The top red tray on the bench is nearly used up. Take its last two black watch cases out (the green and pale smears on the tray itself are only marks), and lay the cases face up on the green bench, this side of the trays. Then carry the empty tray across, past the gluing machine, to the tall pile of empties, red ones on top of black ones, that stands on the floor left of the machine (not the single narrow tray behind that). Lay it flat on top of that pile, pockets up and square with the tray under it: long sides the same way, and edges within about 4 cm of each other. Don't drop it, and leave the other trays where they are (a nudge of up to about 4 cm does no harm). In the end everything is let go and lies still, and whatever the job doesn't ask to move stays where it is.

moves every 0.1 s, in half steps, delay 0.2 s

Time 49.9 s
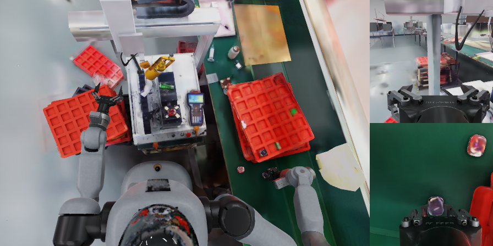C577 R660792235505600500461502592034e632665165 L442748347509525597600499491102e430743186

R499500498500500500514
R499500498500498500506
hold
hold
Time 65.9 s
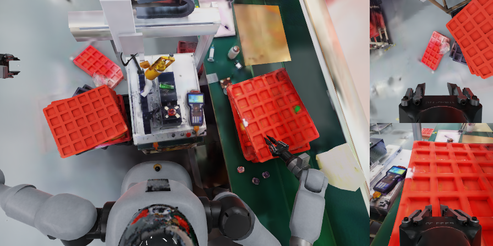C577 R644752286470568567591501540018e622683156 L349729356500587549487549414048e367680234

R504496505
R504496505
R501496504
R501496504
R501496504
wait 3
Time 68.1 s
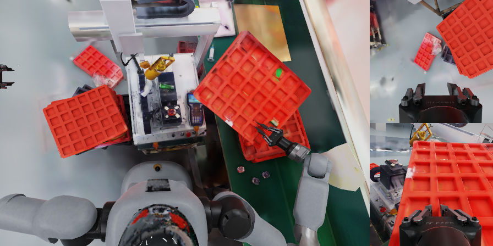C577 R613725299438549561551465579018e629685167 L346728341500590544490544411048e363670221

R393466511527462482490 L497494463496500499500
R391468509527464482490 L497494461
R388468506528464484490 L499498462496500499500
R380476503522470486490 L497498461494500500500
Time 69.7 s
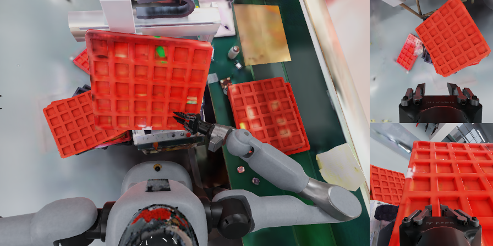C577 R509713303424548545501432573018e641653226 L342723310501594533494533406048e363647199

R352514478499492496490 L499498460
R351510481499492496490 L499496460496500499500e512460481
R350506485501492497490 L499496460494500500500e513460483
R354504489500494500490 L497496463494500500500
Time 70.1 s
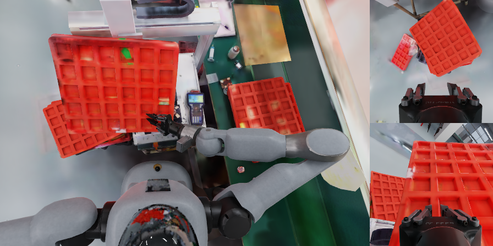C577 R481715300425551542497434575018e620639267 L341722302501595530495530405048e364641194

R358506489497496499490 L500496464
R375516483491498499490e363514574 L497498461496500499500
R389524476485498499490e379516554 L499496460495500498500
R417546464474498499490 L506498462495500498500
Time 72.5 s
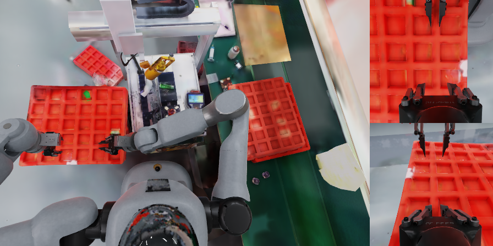C577 R432751271427568496495500600018e568664298 L399738269502600503505503400048e369627192

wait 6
L500506500
L499512498
L499526496
L498538494498498501500
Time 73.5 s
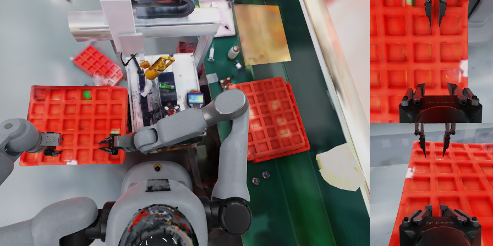C577 R432751271427568496495501600018e568663298 L400738269501600504505504400048e369628193

L498540494
L497536497
L497528497
L499524496
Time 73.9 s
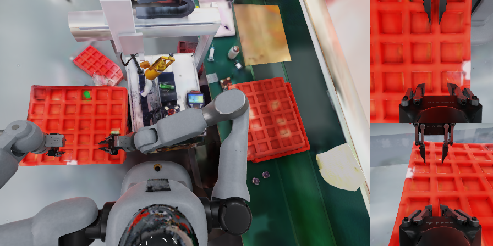C577 R432751271427568496495501600018e568663298 L399746269501600503505503400048e368630195

L497518499
L497514497
L496506499498500501460e501494508
L497502499498500501460e501492508
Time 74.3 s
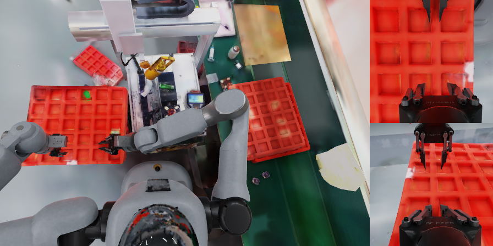C577 R432751271427568496495501600018e568663298 L400749269501600503505503400048e367631197

L496500501500500500462
L497500499499500498481
L497500499500500500483
L497500499500498500483
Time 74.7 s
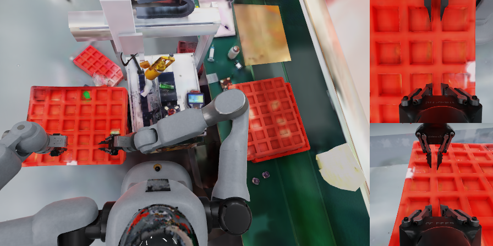C577 R432751270427568496495501600018e568663298 L399750269501600503505503400018e367631198

L499500498500498500483
hold
hold
hold
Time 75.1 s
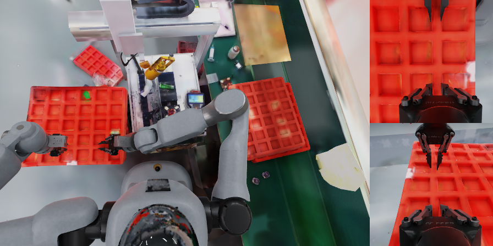C577 R432751270427568496495501600018e568663298 L399750269502600503505503400018e367630197

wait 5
R501500502499500498525
R501500502499500498525
R500500500500500500521
R499500492498500501508 L501498504
R499500492
R500500494
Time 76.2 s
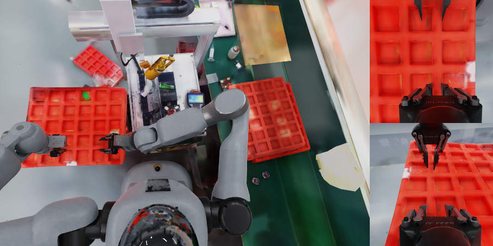C577 R432751272427568497496500600040e568663298 L399750268501600502506502400018e367630197

R501500496
hold
hold
R504494499
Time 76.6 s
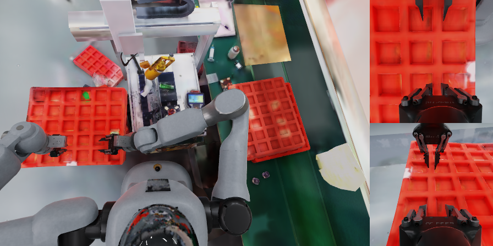C577 R432751271427568496496501600040e568663298 L399750268501600502506502400018e367630197

R506488500
R516474503
R525464504
R539452503 L494506500500496500490
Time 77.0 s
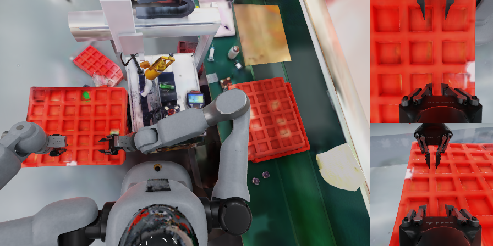C577 R434749271427568496496501600040e571661298 L399750268501600502506502400018e367630197

R552446503 L489510500500492500490
R569448503 L475520496498482501490
R580452503 L467528497498474501490
R579462501 L452542496498466501490
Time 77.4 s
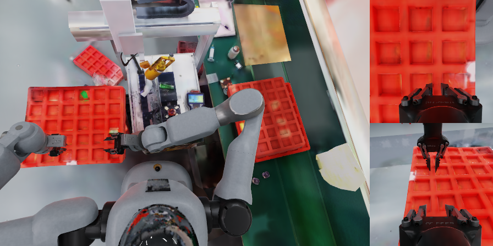C577 R444739271427568496496502600040e581654295 L397751269501600503511503401018e367631198

R575472501 L445552494498460501490
R554484502 L445566494498462501490e492514520
R537490502 L452576496500466500490e490522527
R518496502 L462592490498476501490
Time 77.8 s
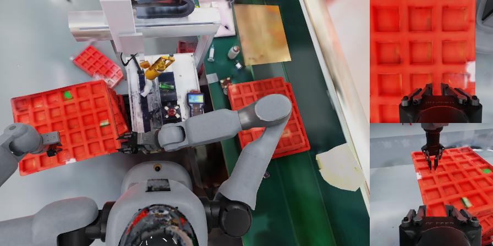C577 R457733271427568496496501600040e595648290 L388761270501600504535503407018e366634200

R507500502 L471602489496484501490
L486614490496490499490
R503502501 L488622491
R503502501 L493624492
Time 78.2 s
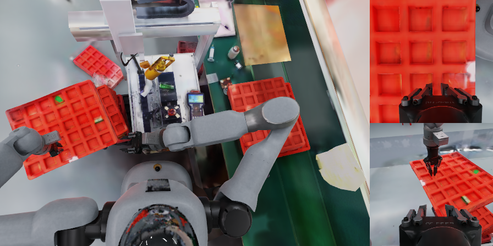C577 R459732271427568496496501600040e599647288 L383781270501600504547503412018e363645206

L494622494
L493616509
L492610518
L489600536
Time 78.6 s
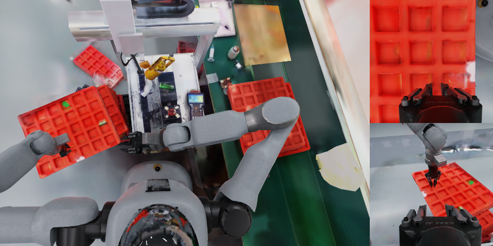C577 R460732272427568496496501600040e599646288 L383805270501600503547502412018e362665212

L490594544
L490586561
L487584566
L486580562e543594538
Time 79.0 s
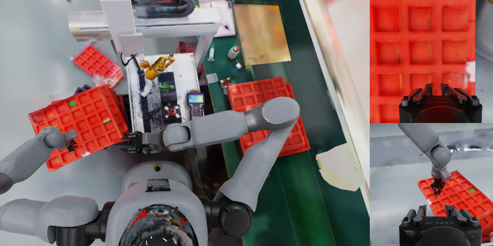C577 R460732272427568496496501600040e599646288 L383824281501600503547502412018e366686219

L485578554e548586538
L487572541
L488564532
L486550514
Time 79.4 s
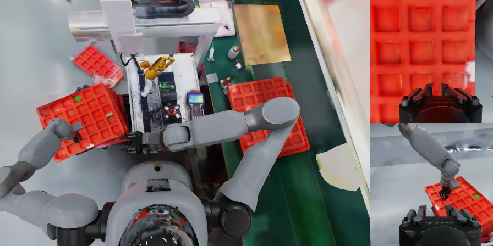C577 R460732272427568496496501600040e599646288 L383839293501600503547502412018e374702226

L490540501
L490526495
L496518495
L496510495
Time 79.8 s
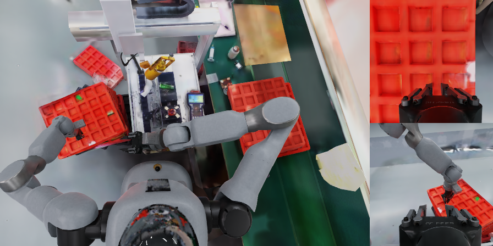C577 R460732272427568496496501600040e599646288 L382847296501600503548502412018e379709231

L499504496
L499502496
hold
L499502496
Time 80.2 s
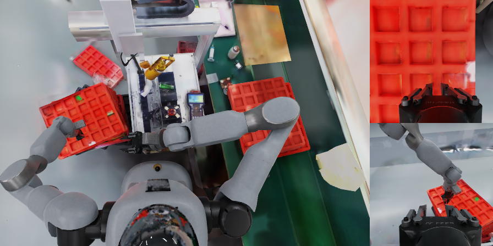C577 R460732272427568496496501600040e599646288 L382848295500600503548502412018e380710232

L499502496
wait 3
L502506499
L502512499
L500514500
L497514499
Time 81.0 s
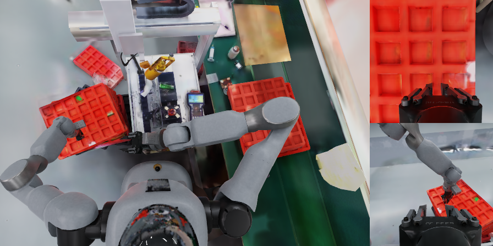C577 R460732272427568496496501600040e599646288 L382850295501600502548502412018e381711232

L496514501
L499516498
L501516497
L500500500
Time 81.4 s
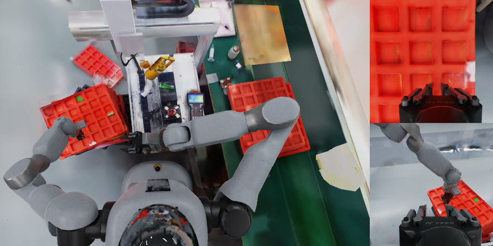C577 R460732272427568496496501600040e599646288 L381852296500600503548502412018e382712233

L500500500
L502500499
hold
L501500497500500500525
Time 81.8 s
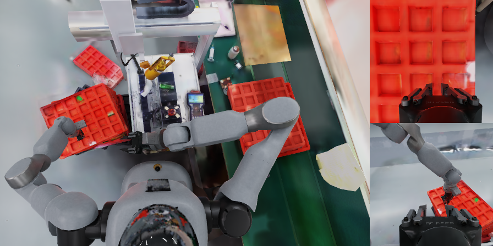C577 R460732272427568496496501600040e599646288 L381852296500600502548502412018e383712233

L501500497500500500525
L501500497500500500521
L499500496500500500507
hold
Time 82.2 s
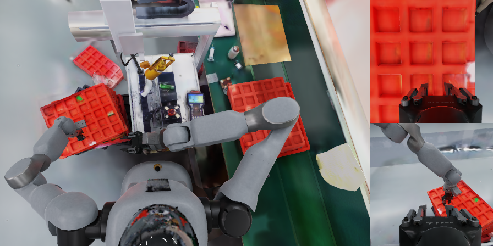C577 R460732272427568496496501600040e599646288 L382852296500600503548502412040e383712233

hold
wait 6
L500494500
L500488500
L500472500
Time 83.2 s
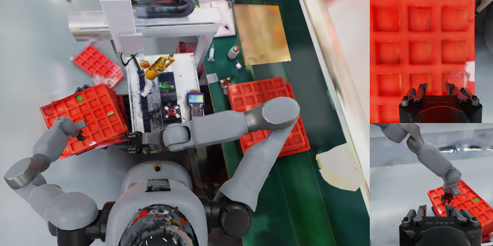C577 R460732272427568496496501600040e599646288 L381852296500600503547502412041e382711232

L503460501
L502438499
L506424498
L507412495
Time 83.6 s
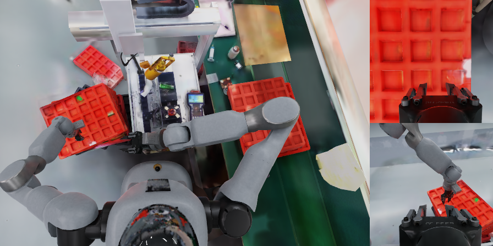C577 R460732272427568496496501600040e599646288 L381844295500600502548502412041e377706230

L513410493
L512420492
L510432492
L511454494
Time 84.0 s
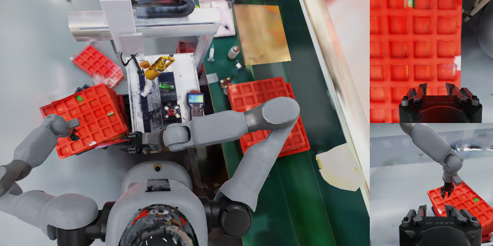C577 R460732272427568496496501600040e599646288 L380826293500600503548502412041e370696225

L505468496
L506486498
L502494499
hold
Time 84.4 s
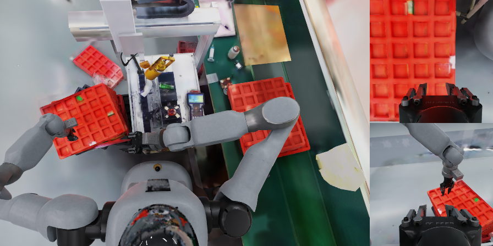C577 R460732272427568496496501600040e599646288 L381820292500600503548502412041e367690222

hold
hold
hold
hold
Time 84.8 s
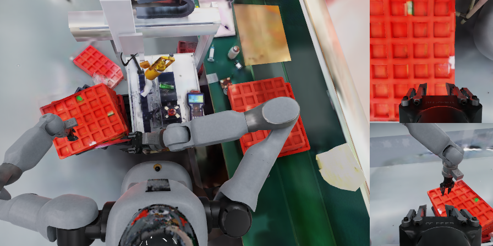C577 R460732272427568496496501600040e599646288 L382820292500600503547502412041e367690222

hold
hold
hold
hold
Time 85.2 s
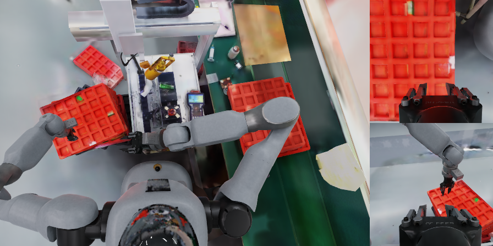C577 R460732272427568496496501600040e599646288 L381819292500600503548502412041e367690222

hold
hold
hold
hold
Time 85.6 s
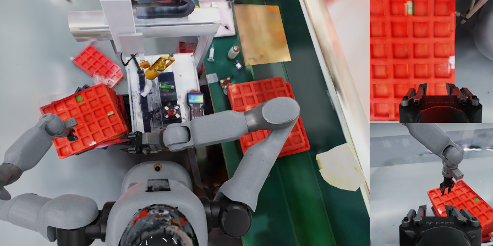C577 R460732272427568496496501600040e599646288 L381819292500600503548502412041e367690222

hold
hold
hold
hold
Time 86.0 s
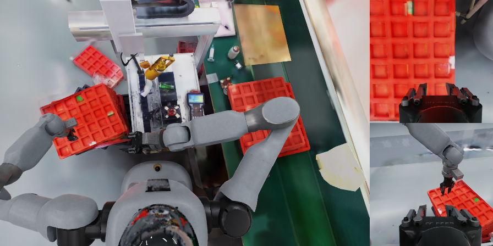C577 R460732272427568496496501600040e599646288 L381819292500600503548502412041e367690222

done
